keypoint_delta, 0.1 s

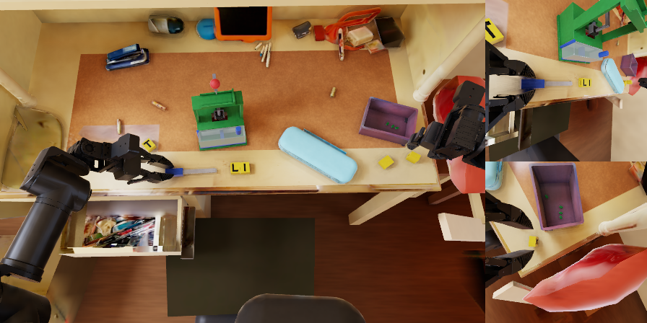R 472 897 348, 9 98 19, 90 0 -44, 41. L -205 954 304, 72 69 3, 5 -1 -100, 20. Camera 974, 0 94 33, 100 0 0

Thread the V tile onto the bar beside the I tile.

R506501503505500496496500498 L500499501499500521501500482
